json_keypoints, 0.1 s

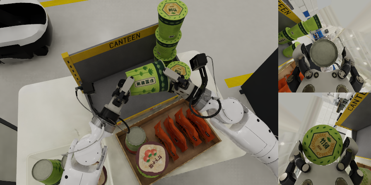R 506 -96 359, 68 70 24, 34 0 -94, 116. L 509 0 364, 64 -71 31, -43 1 90, 103. Camera 196 63 897, 44 -13 -89, -28 -96 0
{"right": {"points": [424.6, -179.5, 330.2, 482.8, -95.7, 422.9, 528.5, -96.0, 295.3]}, "left": {"points": [432.2, 84.7, 327.6, 482.2, 0.2, 420.1, 535.0, -0.7, 308.8]}}

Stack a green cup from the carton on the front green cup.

{"right": {"points": [434.8, -194.5, 330.8, 499.6, -110.4, 404.2, 531.8, -110.9, 314.9]}, "left": {"points": [426.4, 103.6, 324.3, 476.6, 18.6, 416.4, 529.3, 18.4, 304.2]}}
